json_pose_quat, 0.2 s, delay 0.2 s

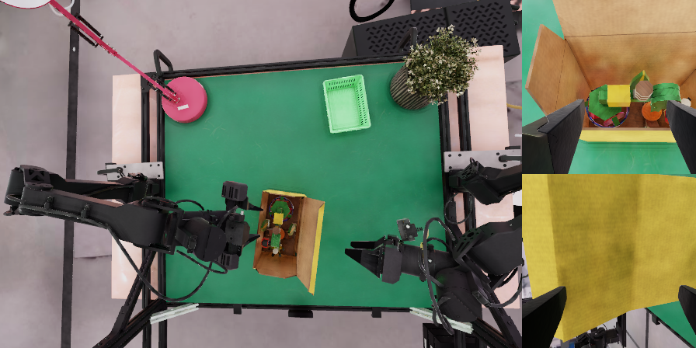R -139 -119 240, 14 94 -32, -3 -32 -95, 78. L -83 91 229, -7 -68 -73, -99 15 -5, 56. Camera 0 1 854, 4 12 -99, -2 -99 -12
{"right": {"position": [-0.139, -0.119, 0.240], "rotation": [0.579, -0.812, 0.052, -0.048], "gripper": 0.078}, "left": {"position": [-0.083, 0.091, 0.229], "rotation": [0.264, 0.596, -0.712, 0.259], "gripper": 0.056}}

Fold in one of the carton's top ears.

{"right": {"position": [-0.139, -0.120, 0.240], "rotation": [0.579, -0.812, 0.052, -0.049], "gripper": 0.079}, "left": {"position": [-0.031, 0.098, 0.234], "rotation": [0.299, 0.603, -0.694, 0.257], "gripper": 0.076}}
